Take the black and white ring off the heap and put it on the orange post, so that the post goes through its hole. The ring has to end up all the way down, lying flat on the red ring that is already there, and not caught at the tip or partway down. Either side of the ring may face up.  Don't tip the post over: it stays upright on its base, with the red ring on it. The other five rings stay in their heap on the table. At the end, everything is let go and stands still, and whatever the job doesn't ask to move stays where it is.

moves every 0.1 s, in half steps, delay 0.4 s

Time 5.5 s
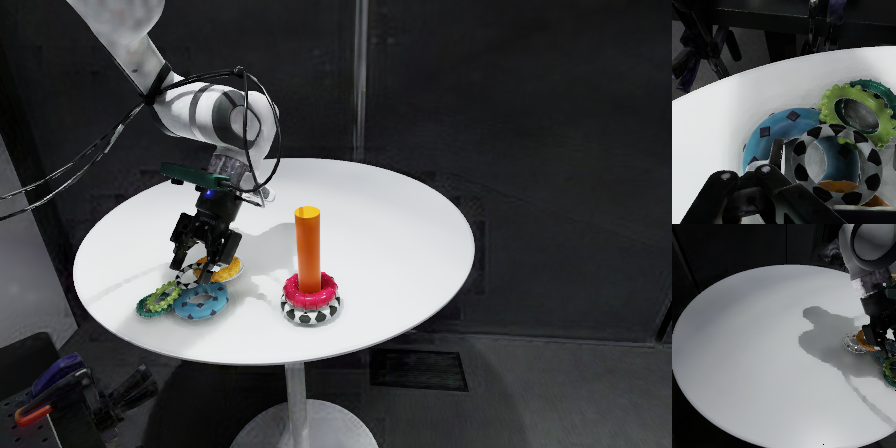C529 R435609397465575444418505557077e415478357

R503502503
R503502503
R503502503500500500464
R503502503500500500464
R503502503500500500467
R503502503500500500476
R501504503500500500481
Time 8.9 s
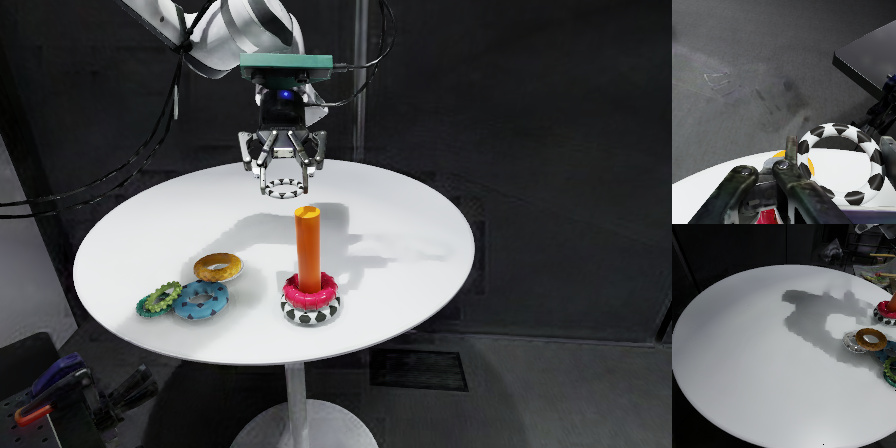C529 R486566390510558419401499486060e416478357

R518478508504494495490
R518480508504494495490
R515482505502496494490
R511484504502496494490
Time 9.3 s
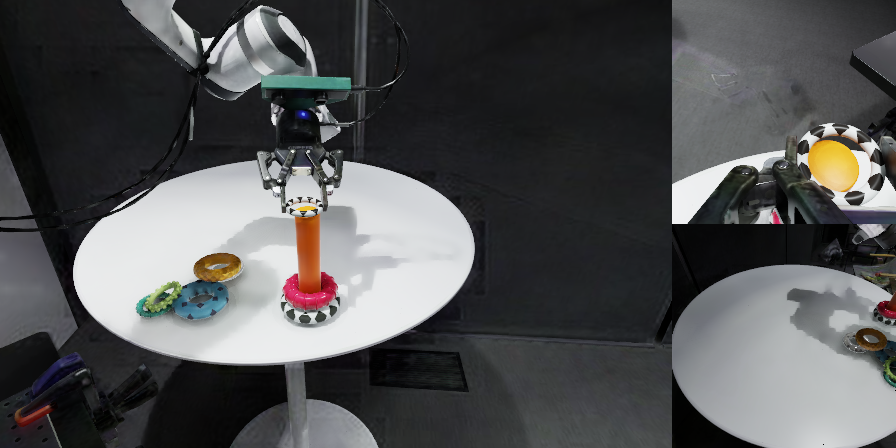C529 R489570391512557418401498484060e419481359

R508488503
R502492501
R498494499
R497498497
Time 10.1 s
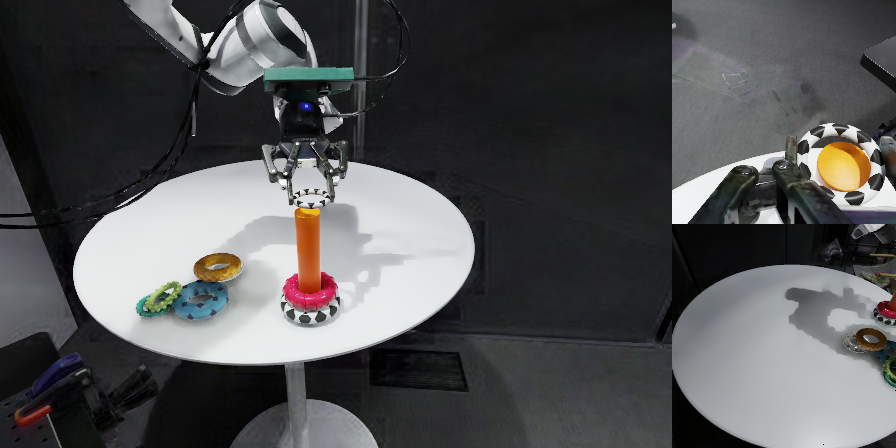C529 R492567392515557420402501482060e419481359

R497502497
hold
hold
hold
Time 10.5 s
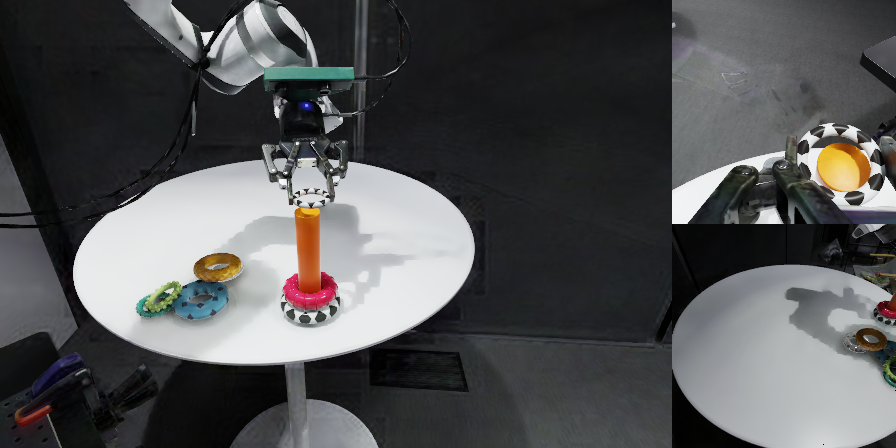C529 R492567392515557419402500482060e419481358

hold
hold
R496506499
R493514495
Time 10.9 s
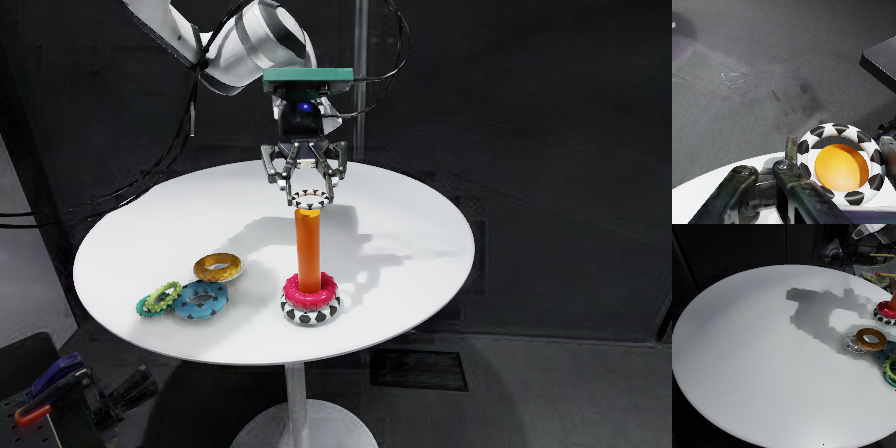C529 R491567391515557419402500482060e418480358

R491518495
R493518495
R494518498
R497516501
R497520501
R499524502
R499520502
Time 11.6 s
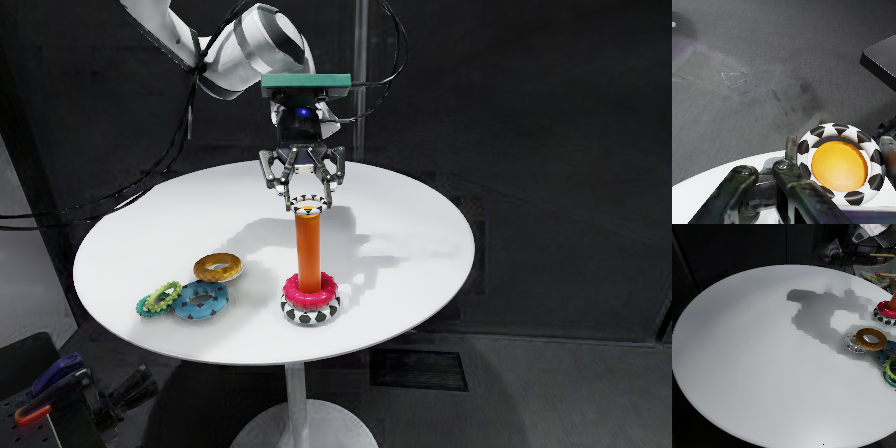C529 R491570391515557419402500481060e418480358

R499516502
R501512503
R501510504
R501508504
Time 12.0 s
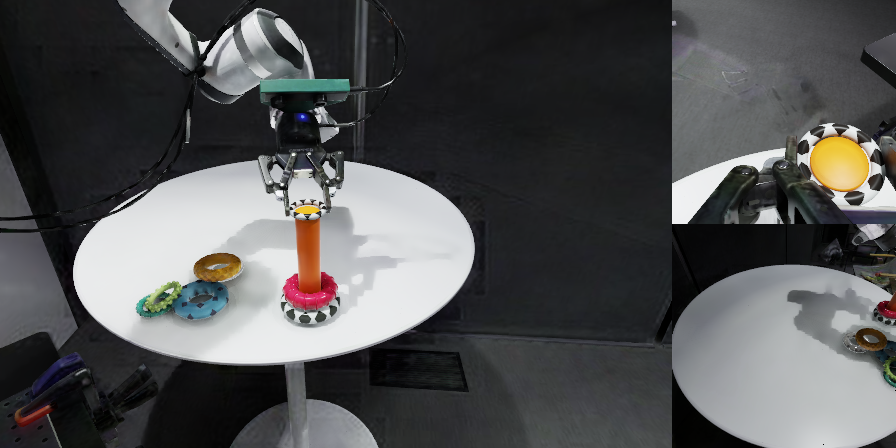C529 R490572390516557420402500481060e418480358

R501508504
R501508504
R501508504
R502506505
R502502505
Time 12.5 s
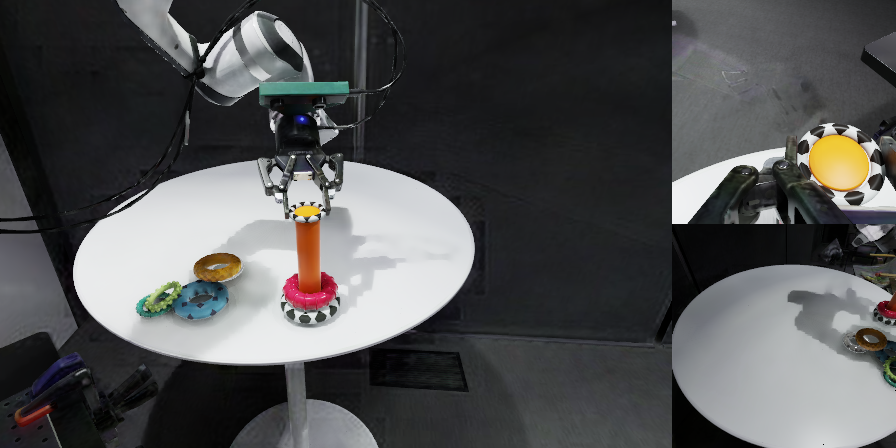C529 R490572390516557420402501481060e418480358

R502500505
R502498505
R501498503
hold
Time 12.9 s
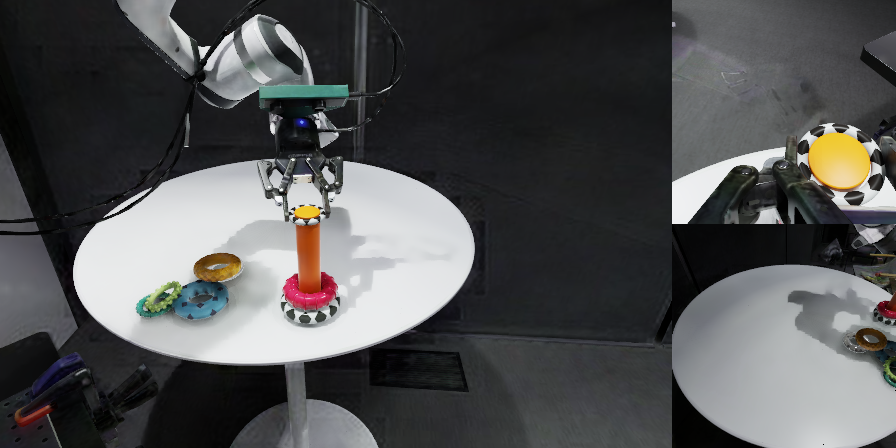C529 R490574390515557419402501482060e419481359

hold
hold
hold
hold
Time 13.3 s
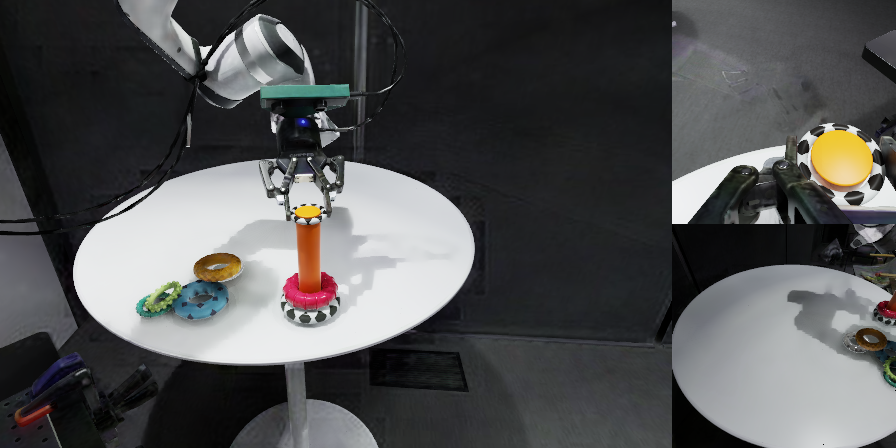C529 R491573391516557420402501482059e419482359

R496498499
R496498499
R496498499
R497518497
R497536497
R497566497
R499590497
R502608501
R504616501
R504612501
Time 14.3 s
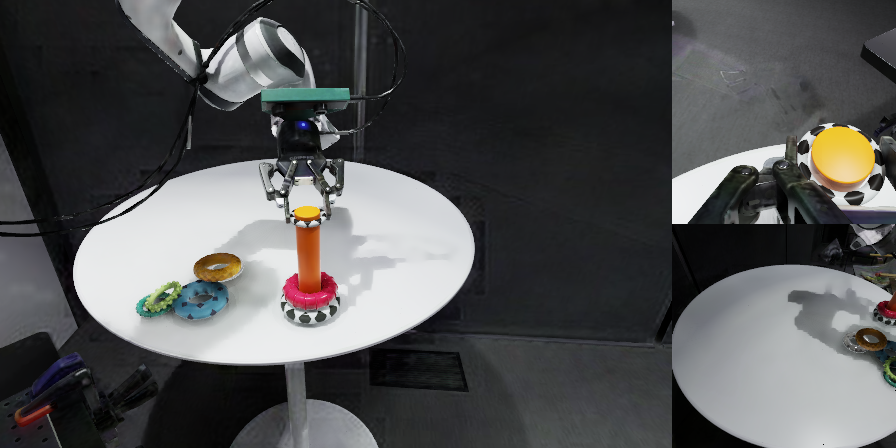C529 R490576390515557419402500482059e420483360

R504604501
R505582504
R506564506
R506538506
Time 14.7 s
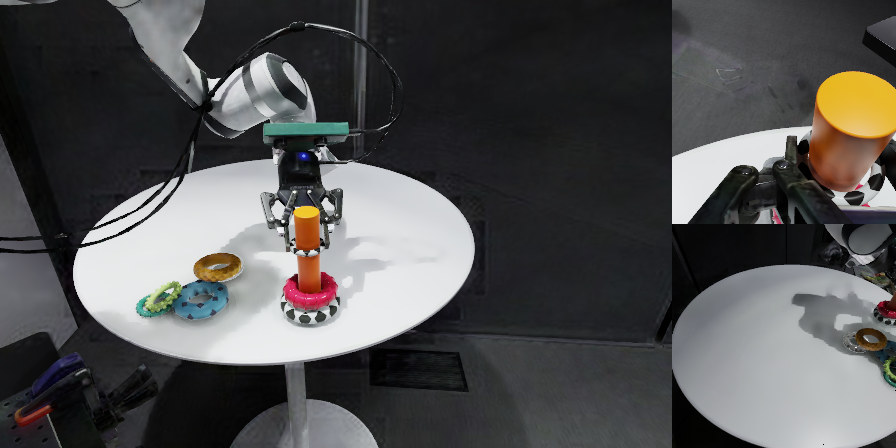C529 R490592390514556418402499482059e422489363

R508520507
R506510506
R506506506505500498490
R504506506
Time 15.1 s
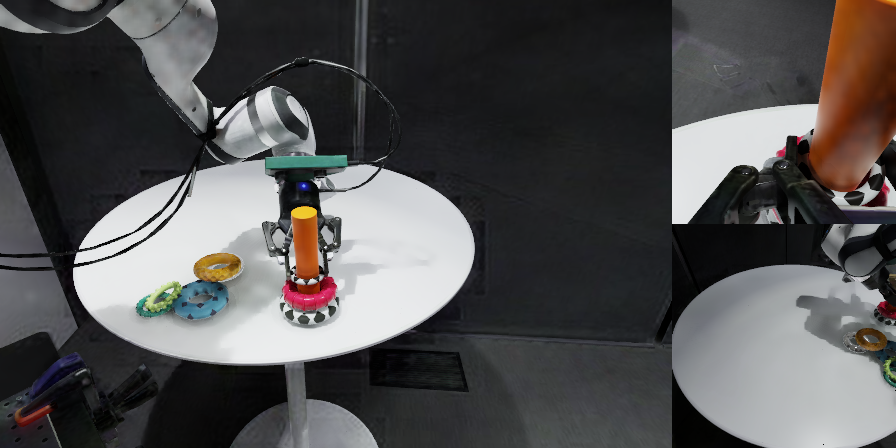C529 R489602390514556418402499482059e424494366

R505506504
R503506503
R502504501
hold
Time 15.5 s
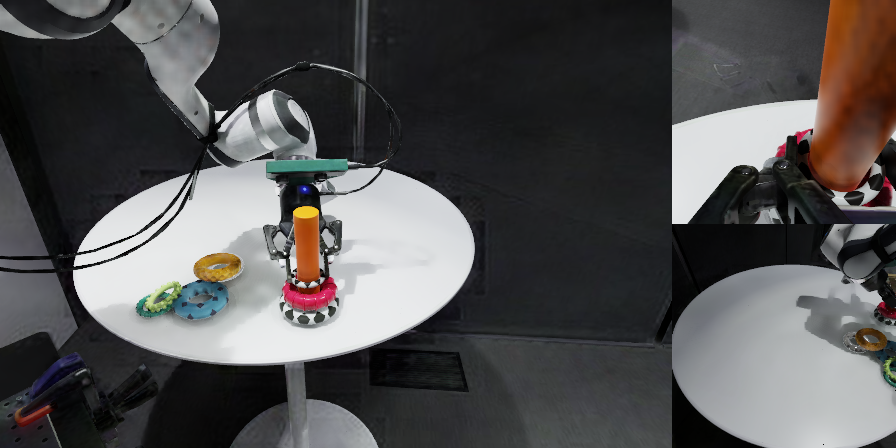C529 R490603390514556419402499482059e425495366

hold
hold
hold
hold
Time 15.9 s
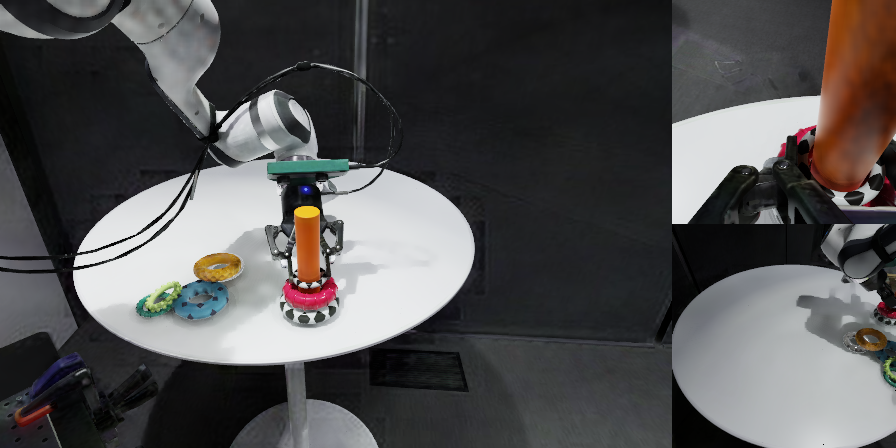C529 R491603391514557419402500483059e425495366

R499500497500498500530
R499500497500498500530
R499500497500498500530
R499498497500500500521
R499492502500500500512
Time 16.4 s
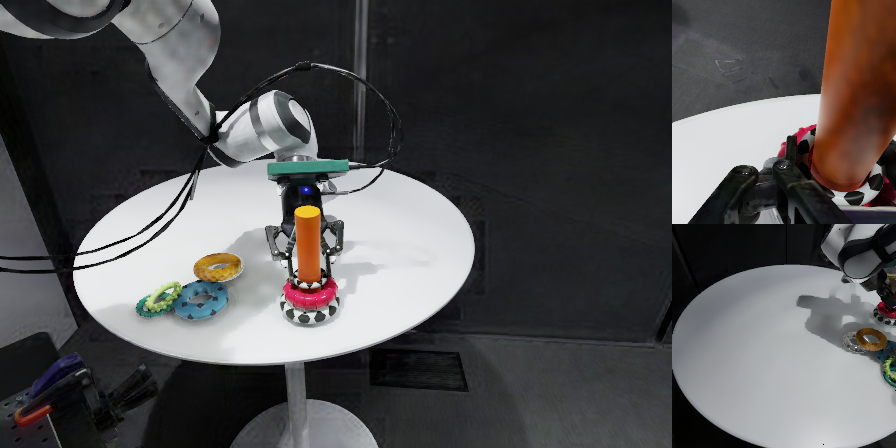C529 R490604391514558420402500483059e425495366

R499486508
R497474522
R493462538
R488442559
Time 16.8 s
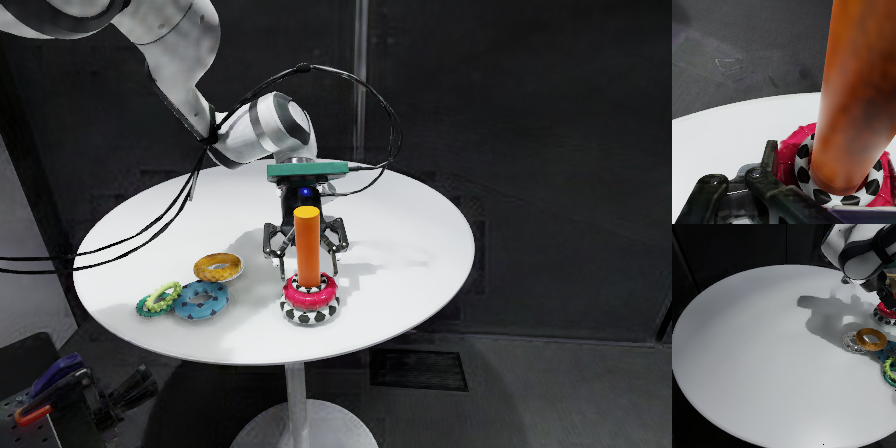C529 R490604391515558420402500482089e424495366

R483426573
R482428570
R484438564494500504500
R488462540494500506500
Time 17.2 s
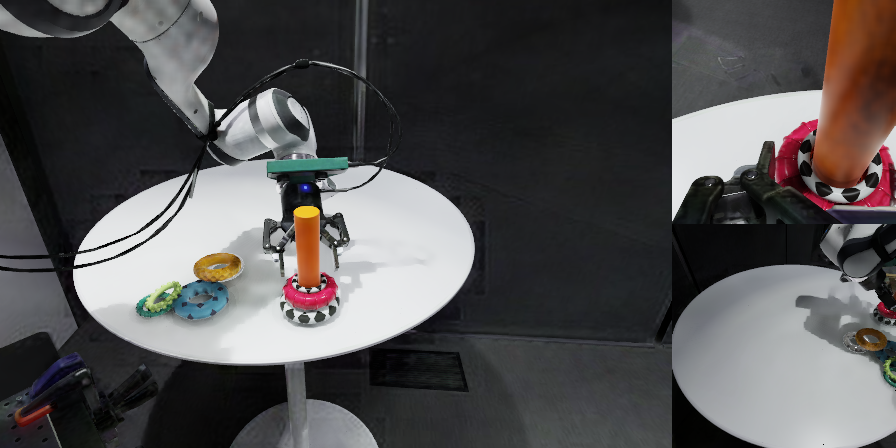C529 R490601395516559421402502482089e423495367

R494482523494500506500
R497498509495502509500
R499500504495502509500
R499500502495502509500
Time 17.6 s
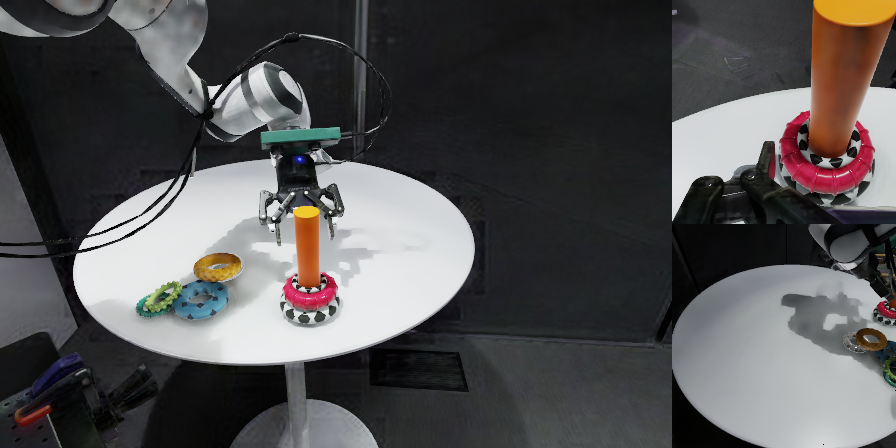C529 R488592403517559421402504481089e421495368

R499496502495502507500
R501496503496502505500
R502498505
R501498504
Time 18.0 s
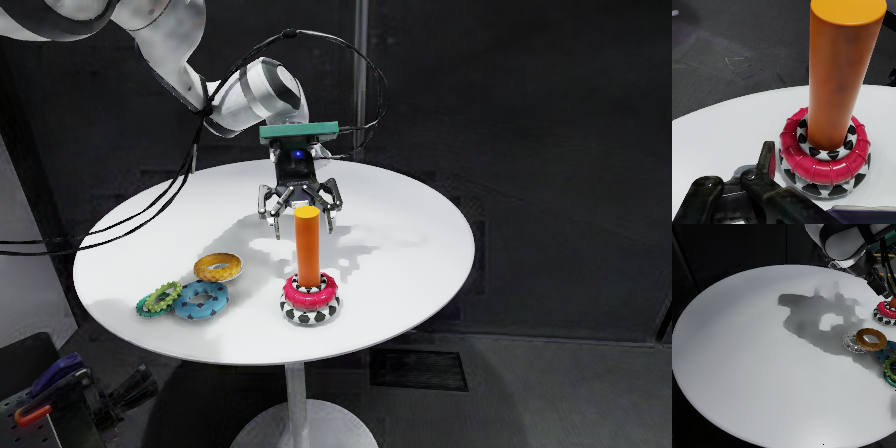C529 R488592404517559421402503481089e421496369

R501500504
hold
hold
hold
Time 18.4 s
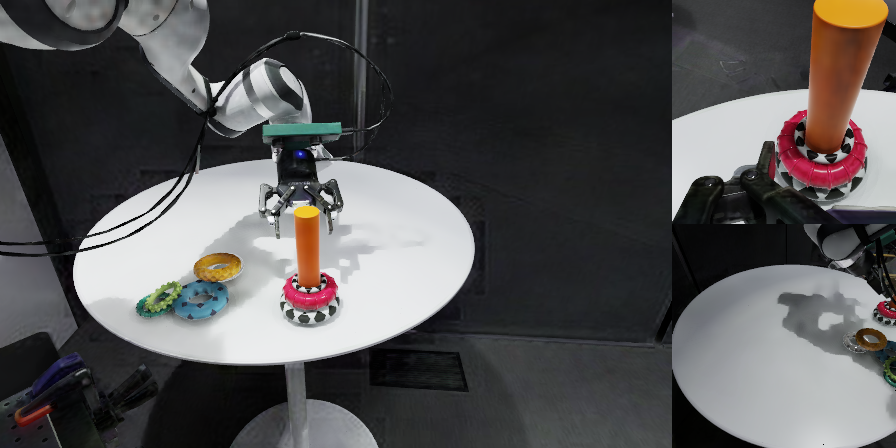C529 R488592404515557419402501482089e421498370

hold
hold
hold
hold
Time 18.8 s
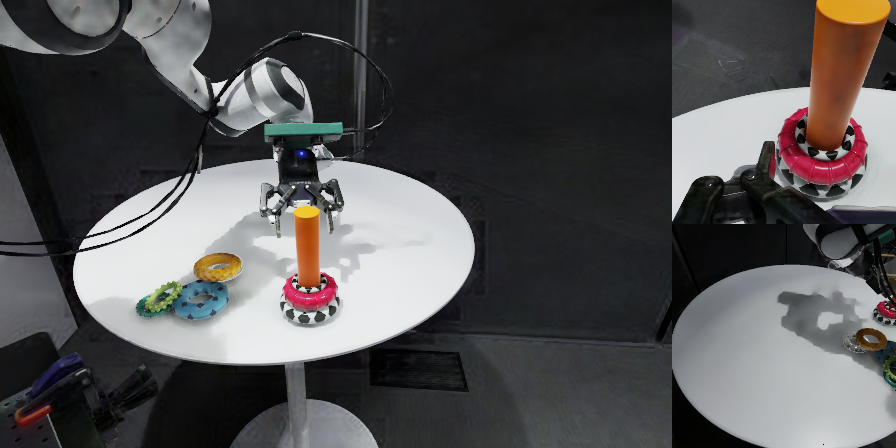C529 R488592405515558420402500482089e422499370

hold
hold
hold
hold
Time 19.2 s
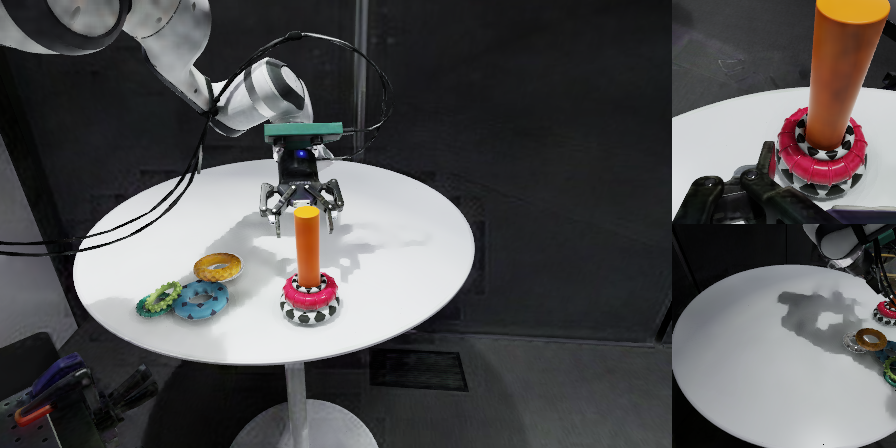C529 R488592405515558420402500482089e422499370

hold
hold
hold
hold
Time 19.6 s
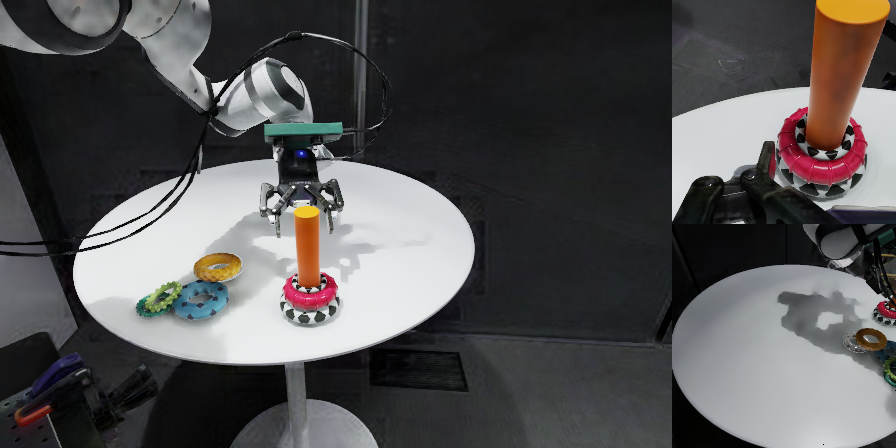C529 R488592405515558420402500482089e422499370

done
